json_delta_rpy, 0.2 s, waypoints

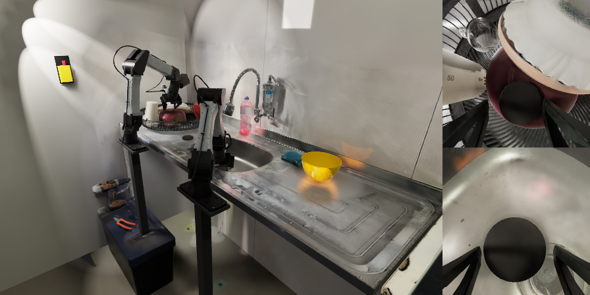R 337 5 19, 40 38 -84, 69 -73 0, 92. L 316 483 239, 2 52 -85, 100 -8 -3, 68. Camera -460 -996 664, 57 72 -39, 78 -62 0

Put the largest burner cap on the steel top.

{"right": {"position": {"x": 2.1, "y": 4.6, "z": -5.5}, "rotation": {"roll": 0.8, "pitch": -1.3, "yaw": -0.1}}, "left": {"position": {"x": 3.9, "y": 1.6, "z": -9.9}, "rotation": {"roll": -0.2, "pitch": -0.9, "yaw": -0.4}, "grip": 0.68}}
